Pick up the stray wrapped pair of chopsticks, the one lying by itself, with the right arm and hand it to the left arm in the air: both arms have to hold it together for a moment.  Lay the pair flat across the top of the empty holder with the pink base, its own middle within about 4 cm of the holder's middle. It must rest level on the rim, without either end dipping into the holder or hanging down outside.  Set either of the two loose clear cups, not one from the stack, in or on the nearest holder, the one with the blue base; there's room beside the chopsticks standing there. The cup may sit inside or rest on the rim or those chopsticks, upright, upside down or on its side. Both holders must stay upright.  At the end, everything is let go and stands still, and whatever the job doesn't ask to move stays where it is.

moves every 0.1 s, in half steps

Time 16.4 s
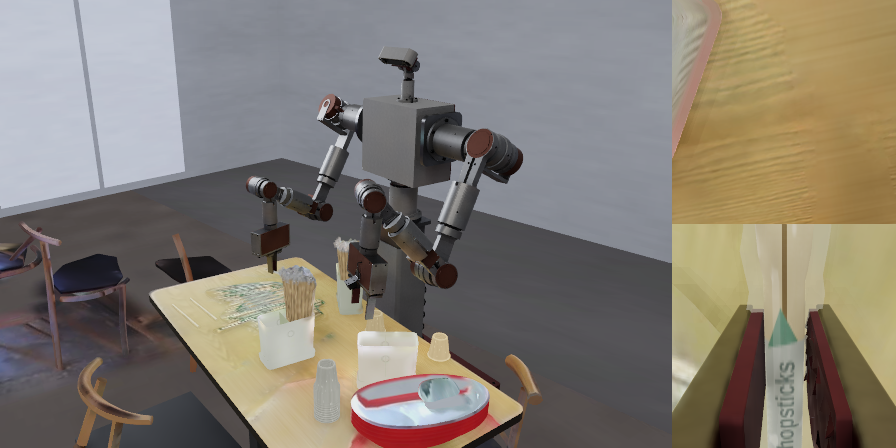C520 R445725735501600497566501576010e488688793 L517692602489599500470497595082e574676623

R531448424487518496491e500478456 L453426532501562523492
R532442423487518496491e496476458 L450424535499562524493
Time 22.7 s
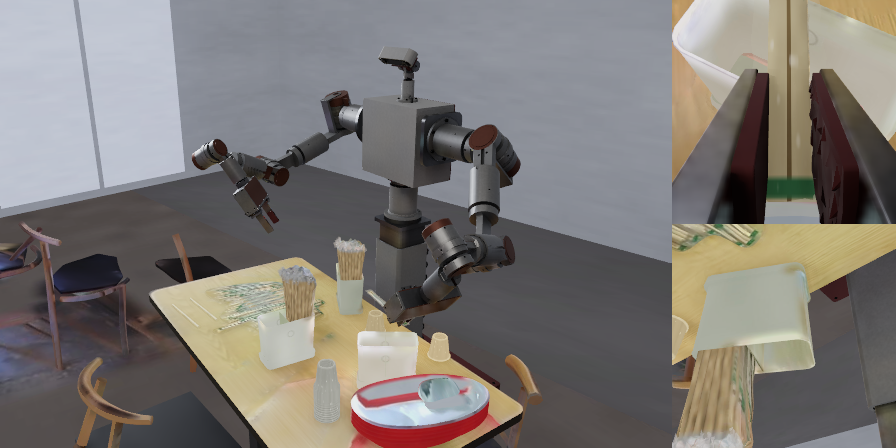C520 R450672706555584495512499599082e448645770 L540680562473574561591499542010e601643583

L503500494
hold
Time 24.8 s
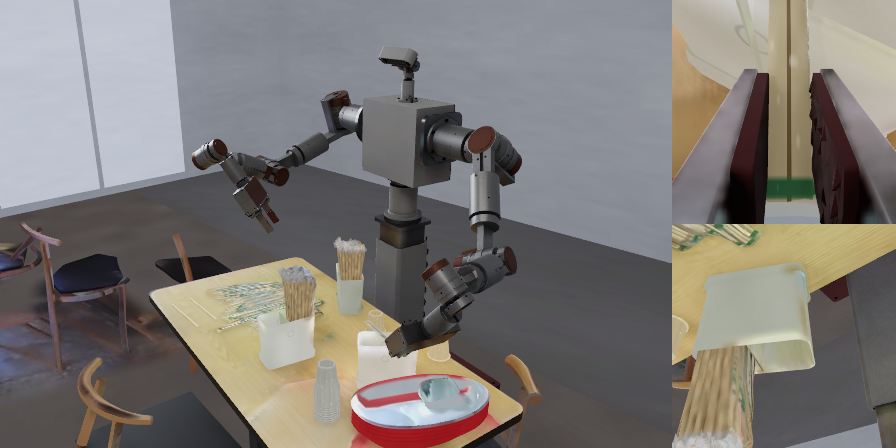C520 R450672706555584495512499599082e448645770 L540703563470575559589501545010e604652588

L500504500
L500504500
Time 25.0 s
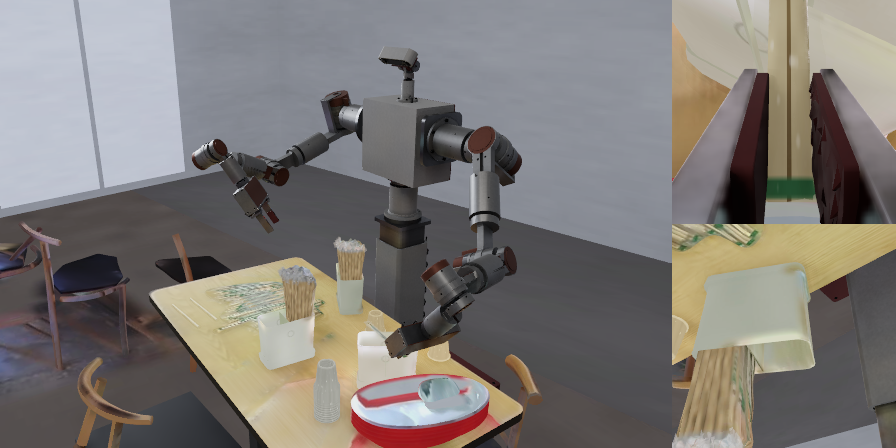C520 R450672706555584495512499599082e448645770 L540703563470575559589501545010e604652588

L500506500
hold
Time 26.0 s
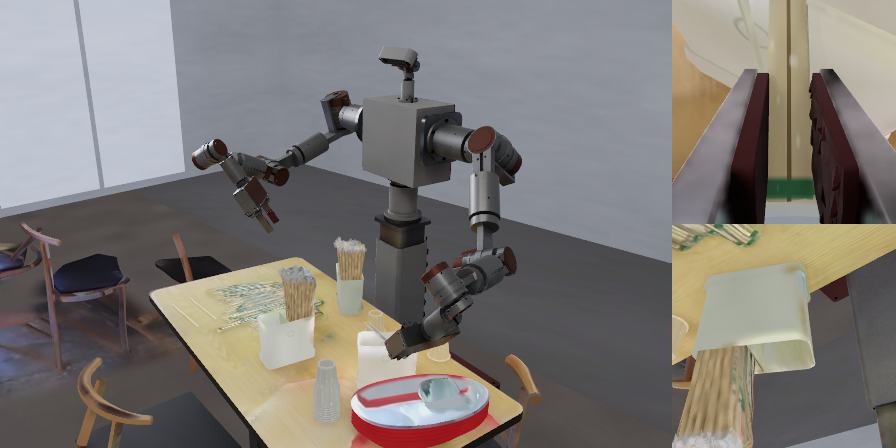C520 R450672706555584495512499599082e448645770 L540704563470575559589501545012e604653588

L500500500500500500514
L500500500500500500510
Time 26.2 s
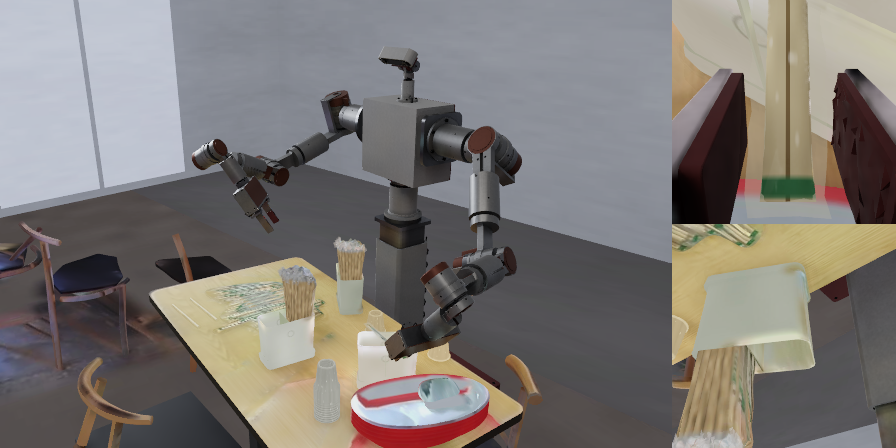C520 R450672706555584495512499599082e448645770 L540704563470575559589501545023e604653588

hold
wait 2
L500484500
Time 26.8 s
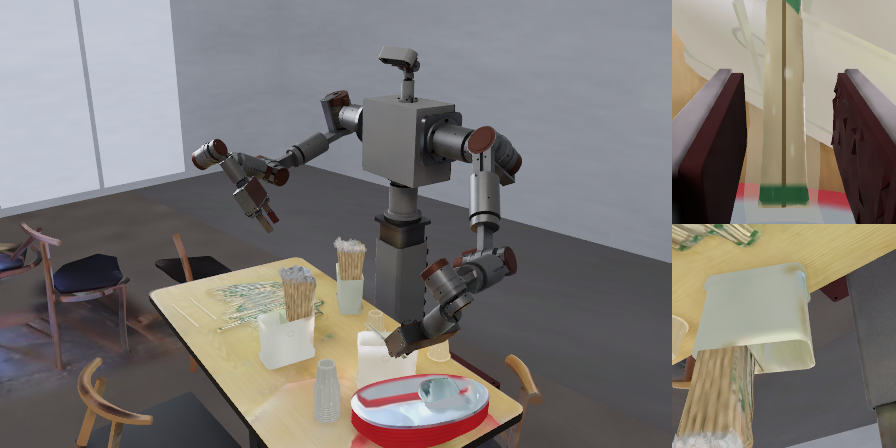C520 R450672706555584495512499599082e448645770 L540701564470575558589500545023e604653588

L475430537496496493500
L458454568484488482508
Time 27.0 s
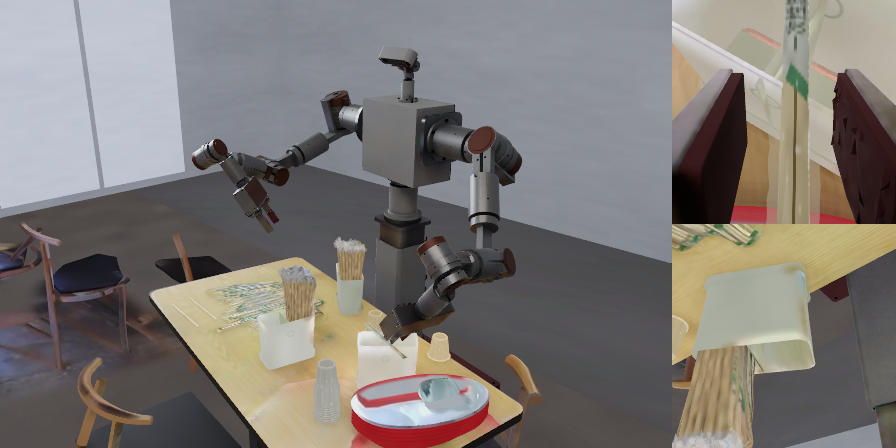C520 R450672706555584495512499599082e448645770 L536693568471579555587498549026e603655590

L443480592474480470508
L442498605472478465512
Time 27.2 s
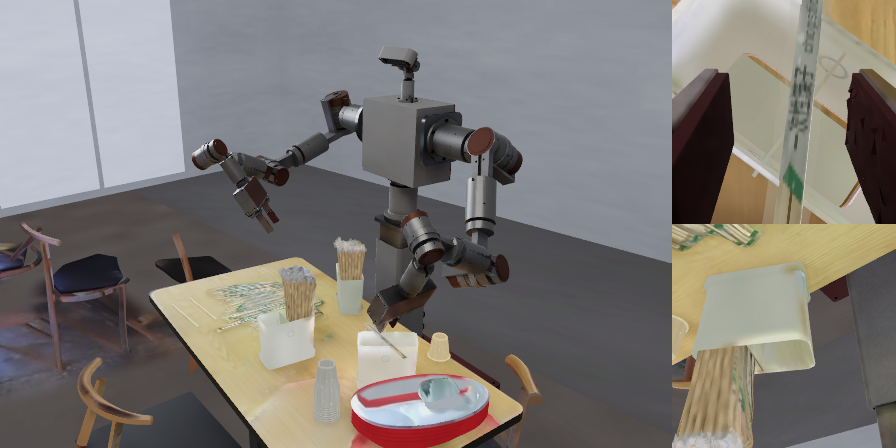C520 R450672706555584495512499599082e448645770 L530691579477587544582493557034e600661594

L443502603472476468509
L445514605474476472512
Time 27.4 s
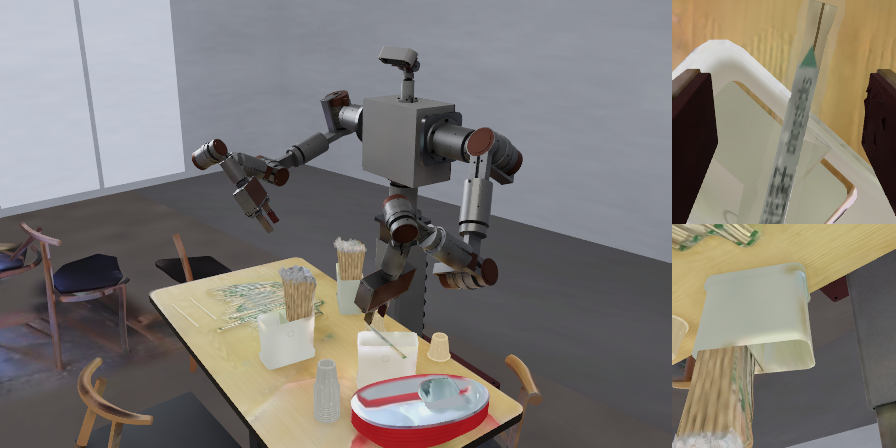C520 R450672706555584495512499599082e448645770 L524692590484593533575489566043e594665599

L449520606477478475509
L454530606478478476512
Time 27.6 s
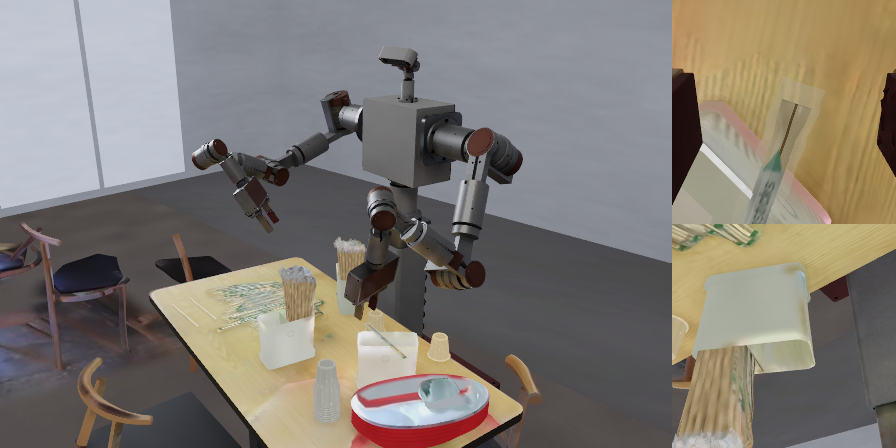C520 R450672706555584495512499599082e448645770 L519694601490597524567488573052e587669605

L456536607478476479509
L470538610481476482512
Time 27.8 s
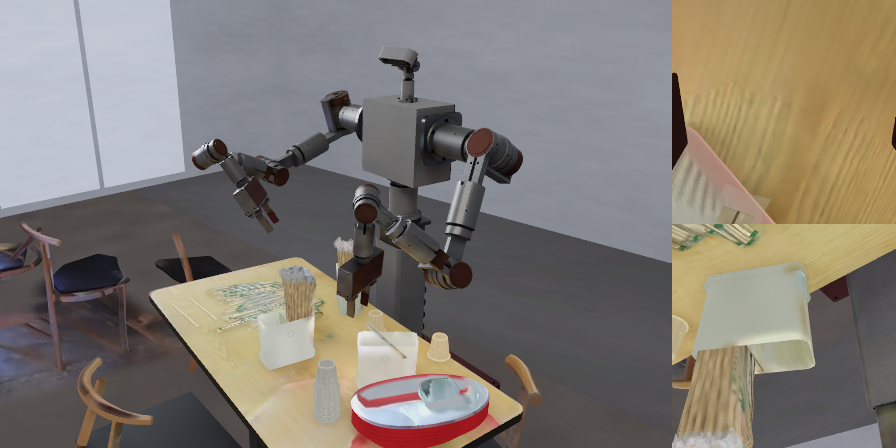C520 R450672706555584495512499599082e448645770 L515698612496599516558490581060e580673613

L483538614483478483509
L506538613484476488507
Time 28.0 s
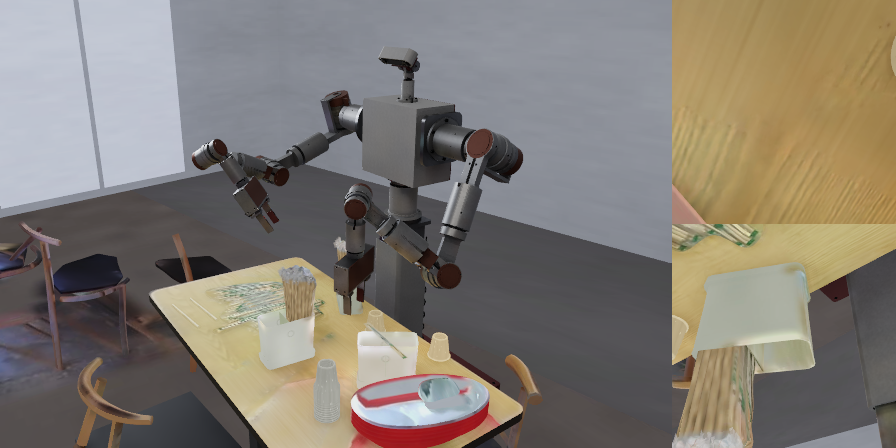C520 R450672706555584495512499599082e448645770 L514702624500600509550492586068e576677621

L523534613484476490500
L538528602487478493500
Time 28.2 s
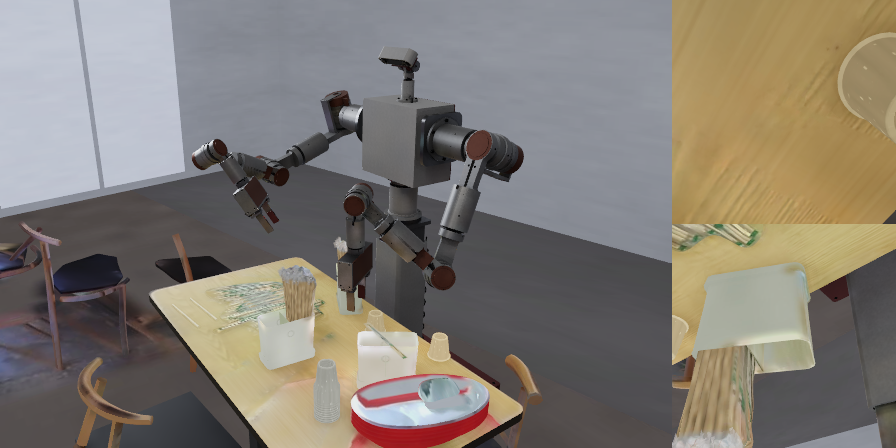C520 R450672706555584495512499599082e448645770 L517706635503600504541495591070e576682630

L545522592489480497500
L538516561491486497500e521524533
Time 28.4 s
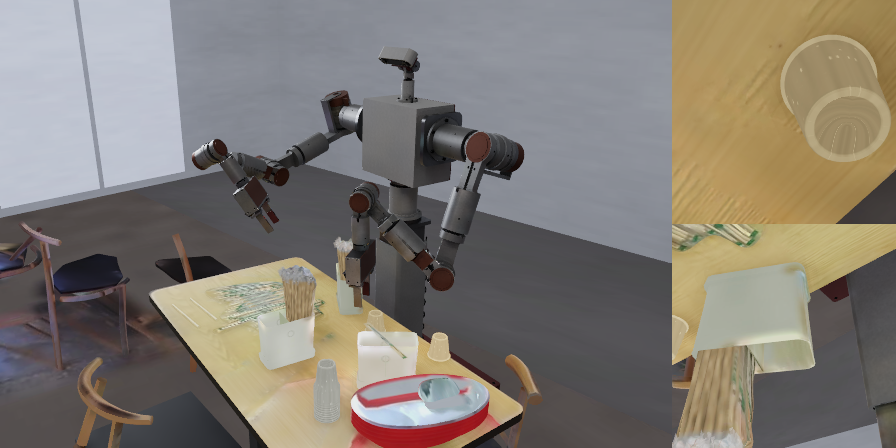C520 R450672706555584495512499599082e448645770 L521708644504600500535498594070e578686637

L525510538496494499500e516512510
L512504514
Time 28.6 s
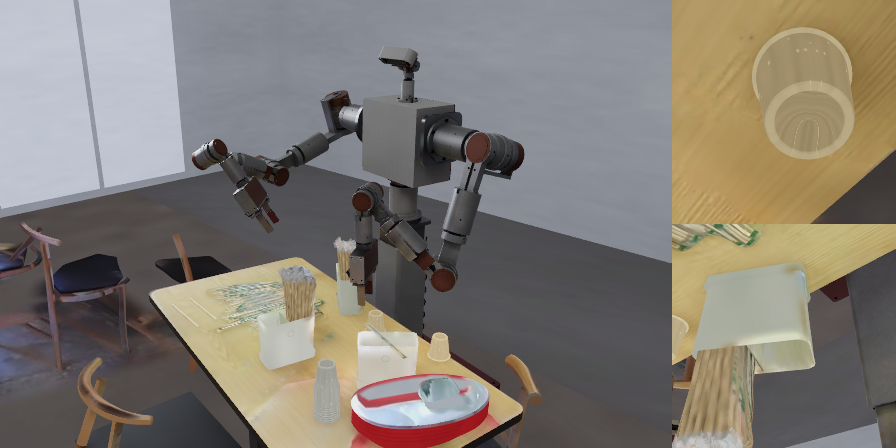C520 R450672706555584495512499599082e448645770 L523709646504600499533500594070e579687637

L503500506
hold
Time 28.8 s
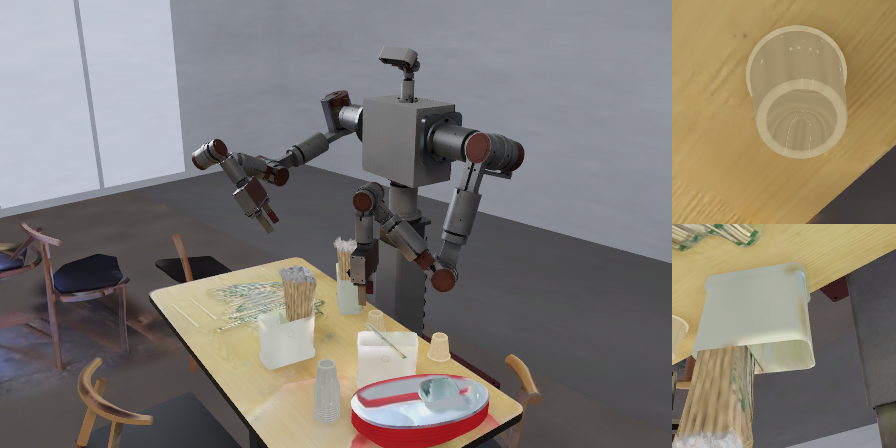C520 R450672706555584495512499599082e448645770 L524709647504600499533500594070e579687638

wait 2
L504508498
L510516498
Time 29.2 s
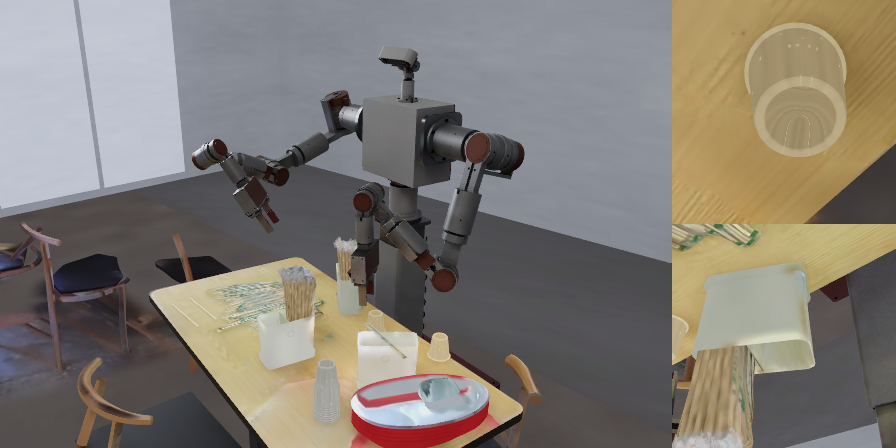C520 R450672706555584495512499599082e448645770 L524709647504600499533500594070e580688638

L520534500
L527548498
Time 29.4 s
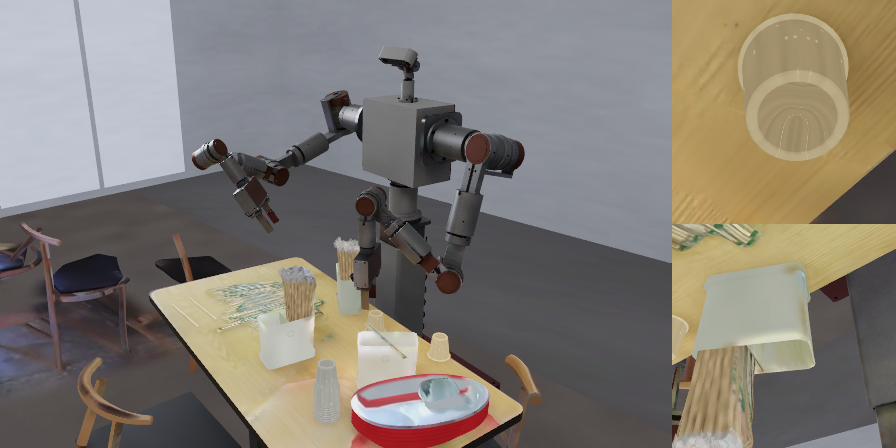C520 R450672706555584495512499599082e448645770 L527713647504600499533500595070e584689637

L530554498500500500495e559512482
L528556496500498500495e559510482
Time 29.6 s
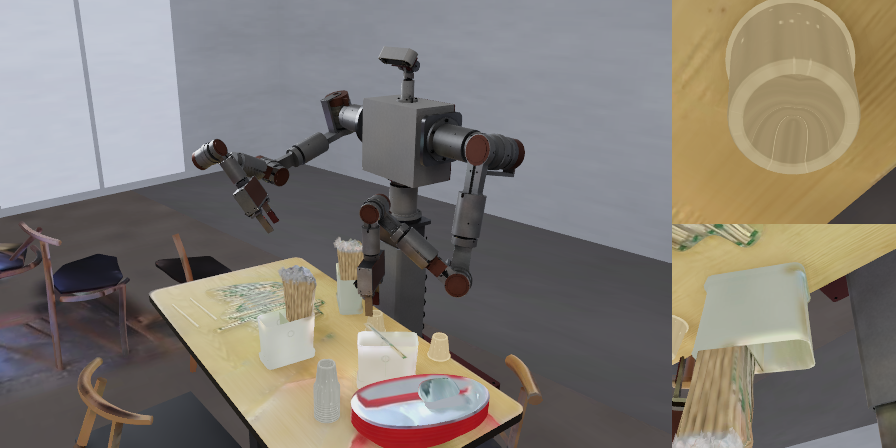C520 R450672706555584495512499599082e448645770 L529719646504600499533500595067e590691636

L520542494501500499493
L513526495500500497495
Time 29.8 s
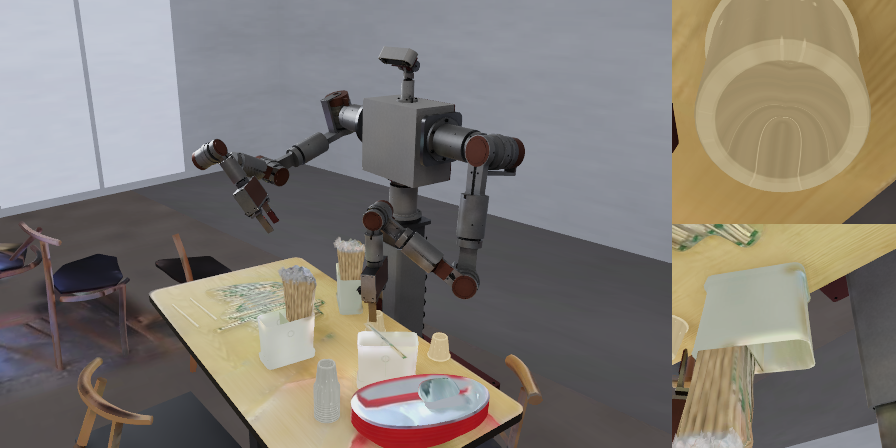C520 R450672706555584495512499599082e448645770 L532723646505600499532499595062e594691635

L504510498499500499491
L501502501500500500491
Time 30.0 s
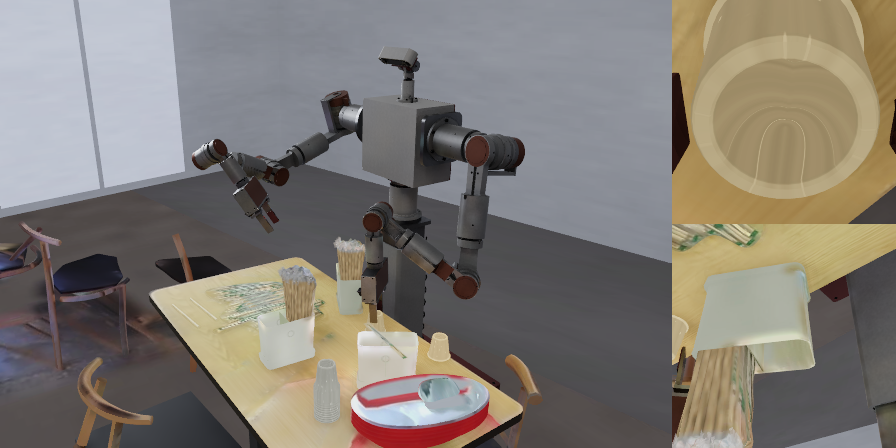C520 R450672706555584495512499599082e448645770 L532724646505600499532499595055e595691635

L500500500500500500491
L500500500500500500491
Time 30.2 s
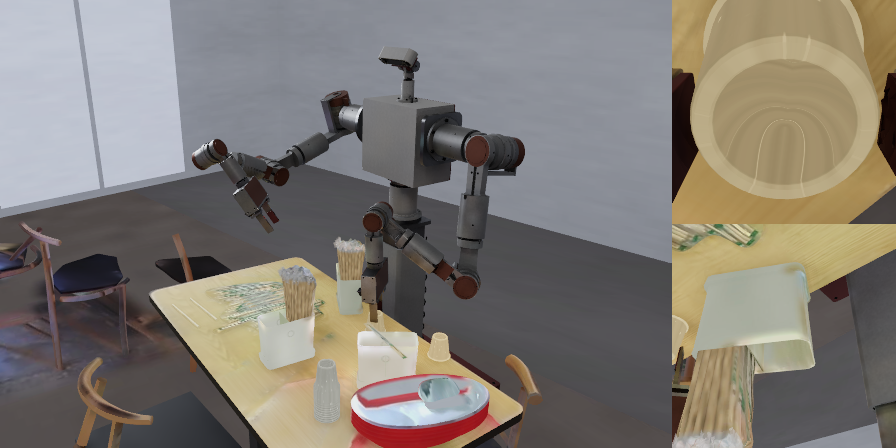C520 R450672706555584495512499599082e448645770 L532724646505600499532499595047e595691635

L500500500500500500491
L500502500500500500491
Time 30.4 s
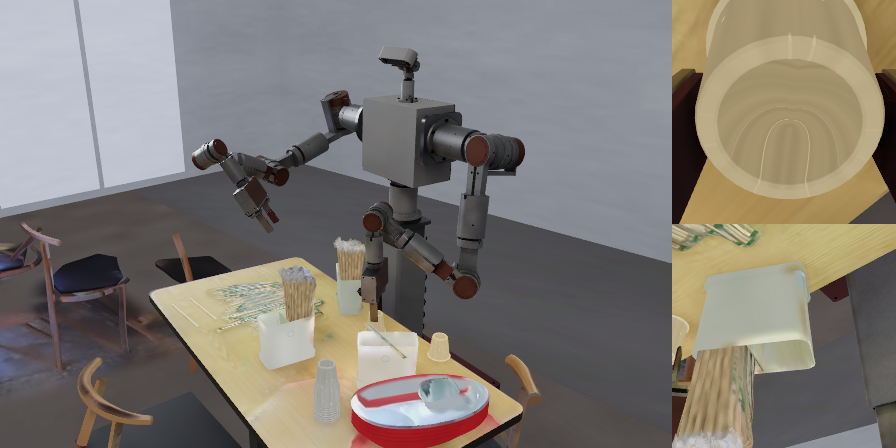C520 R450672706555584495512499599082e448645770 L532724646505600499532499595042e595691635

L500500500500500500491
L500500500500500500491
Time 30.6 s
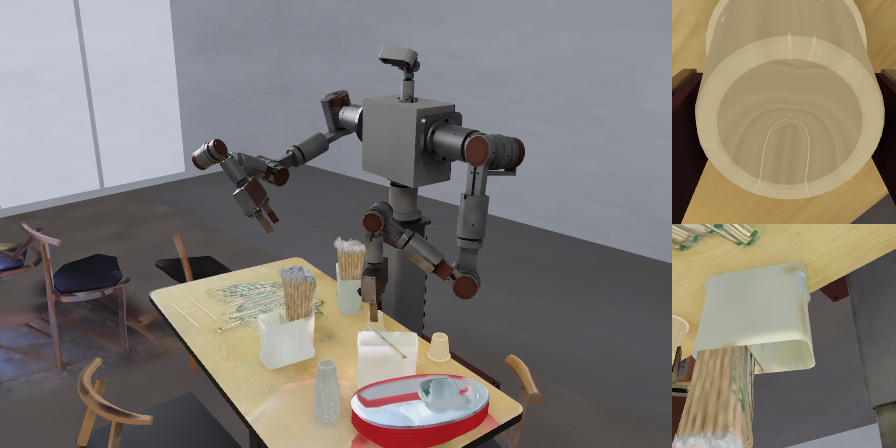C520 R450672706555584495512499599082e448645770 L532724646505600499532499595042e595691635

L500500500500500500495
L500500500500500500495
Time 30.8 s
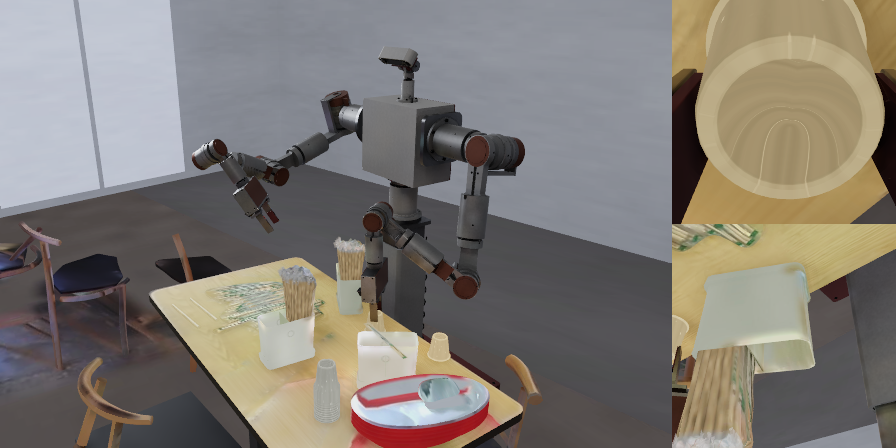C520 R450672706555584495512499599082e448645770 L532724646505600499532499595042e595691635

L500500500500500500495
L500500500500500500506
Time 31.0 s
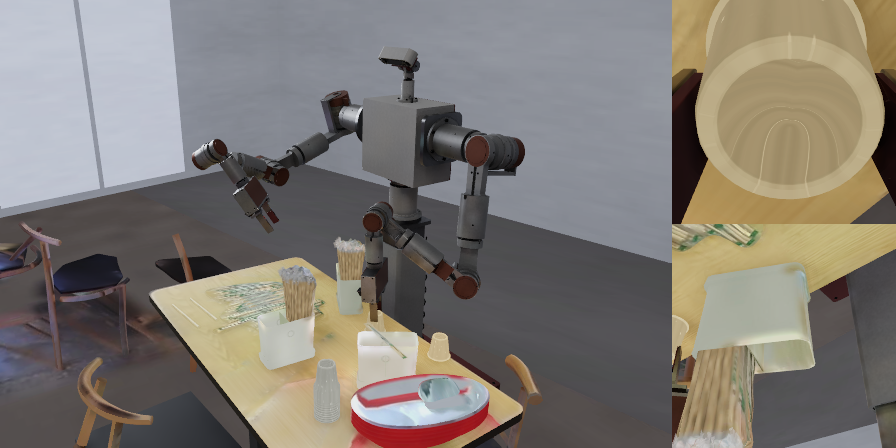C520 R450672706555584495512499599082e448645770 L532724646505600499532499595042e595691635

hold
hold
L496486499
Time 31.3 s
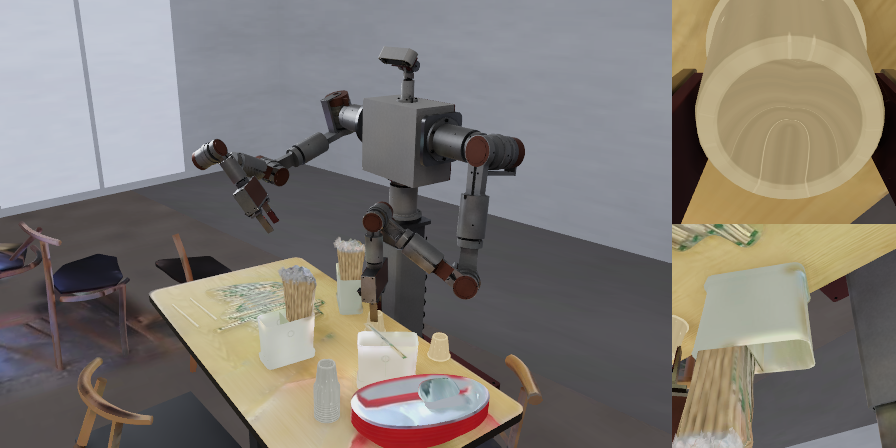C520 R450672706555584495512499599082e448645770 L532724646505600499532499595042e594691635

L490472499
L473436499508508497500
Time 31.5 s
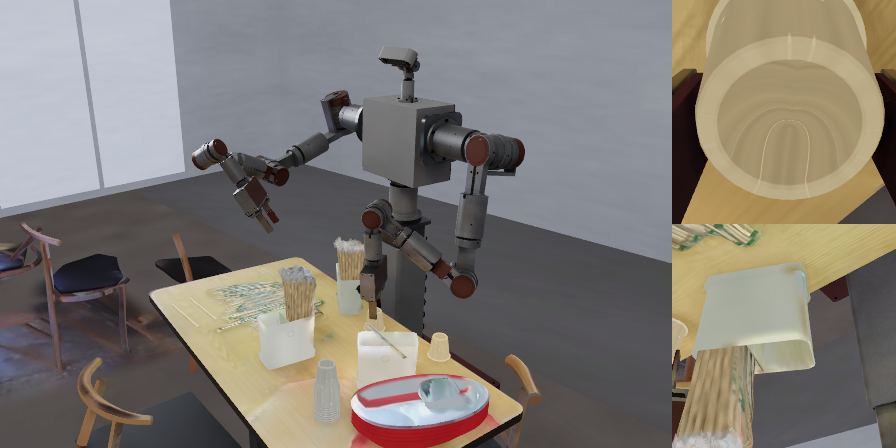C520 R450672706555584495512499599082e448645770 L530720646506600500534498594042e591690635

L462408500515514493500
L448388500522522488500
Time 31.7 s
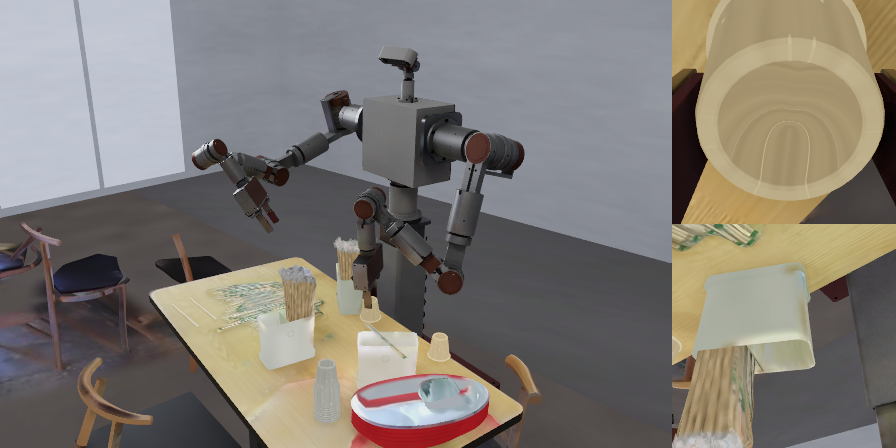C520 R450672706555584495512499599082e448645770 L526709646510599506539490592042e580686634

L443380501526530484500
L442376500525532485500e383402455
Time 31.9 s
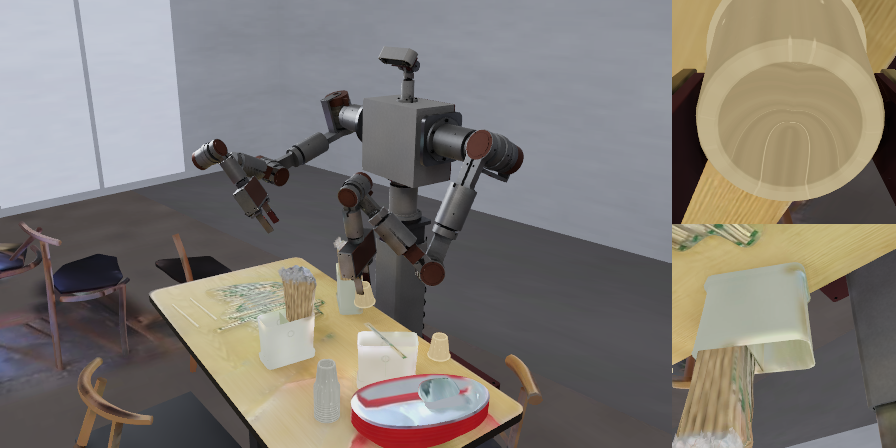C520 R450672706555584495512499599082e448645770 L521697647518597514549479585042e567677632

L443376501522532488500e398392444
L448376508520532491500
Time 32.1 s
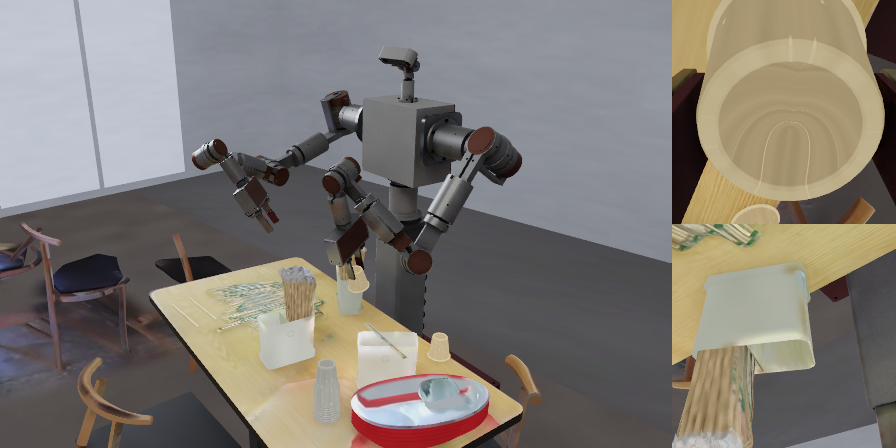C520 R450672706555584495512499599082e448645770 L515684647524595520557470577042e556666627

L451376522518532492500
L462386552517532494500e418406505
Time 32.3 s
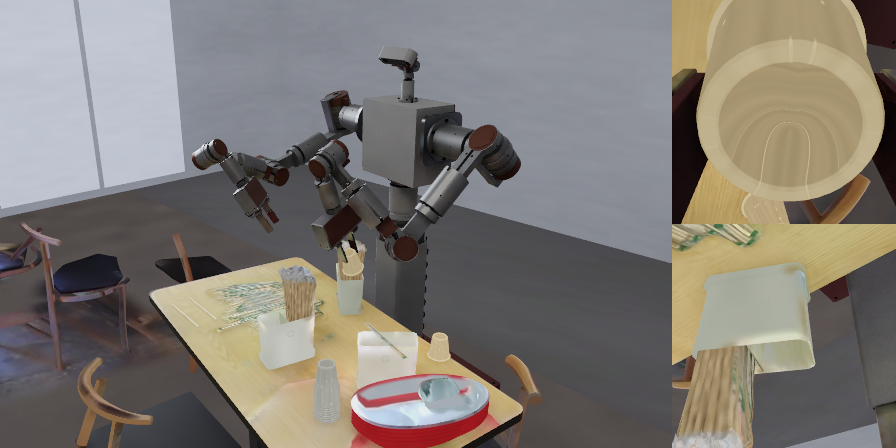C520 R450672706555584495512499599082e448645770 L511672650529593523564463567042e546657628

L472396576513532495500e430412510
L491420596510532498500
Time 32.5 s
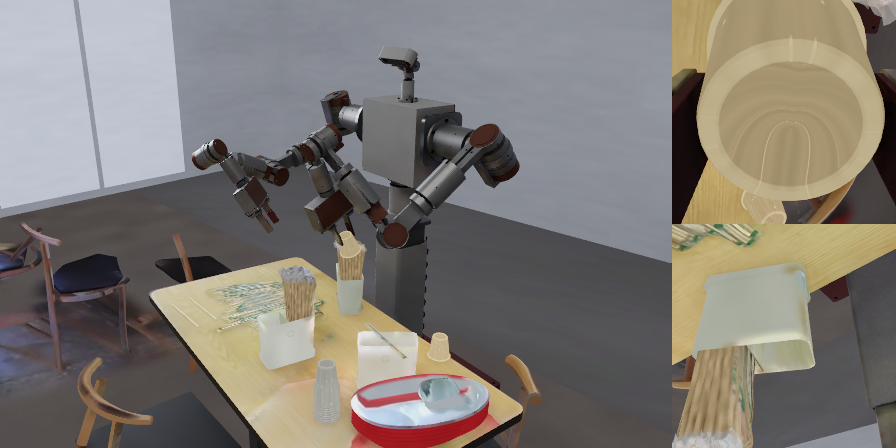C520 R450672706555584495512499599082e448645770 L509661659533591523571460558042e539649631

L506440613508532500500
L519466623506534503500e464478552
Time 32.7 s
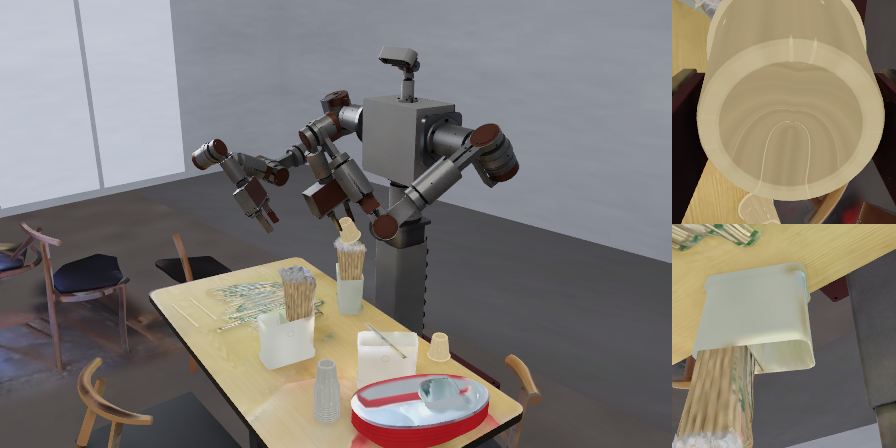C520 R450672706555584495512499599082e448645770 L510657672536591522577458548042e535646637

L523482627504534504500e471482545
L527510622502532507500
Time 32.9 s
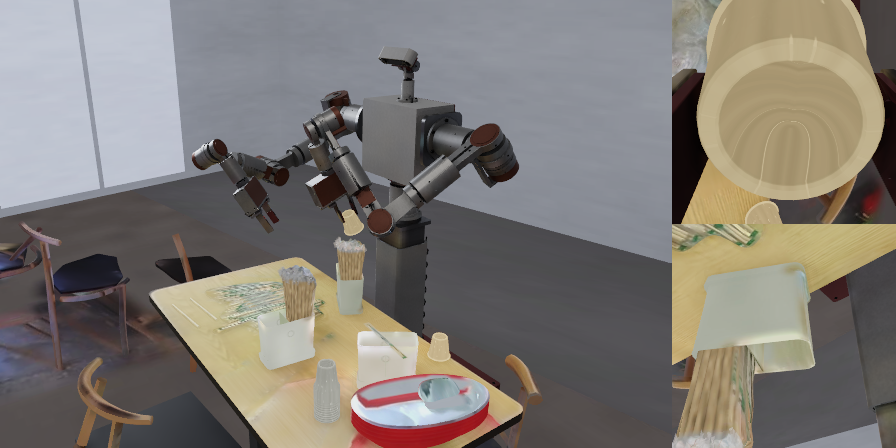C520 R450672706555584495512499599082e448645770 L512656684537591518583459537042e532645642

L527532620500532511500
L522570596499532513500e502524527
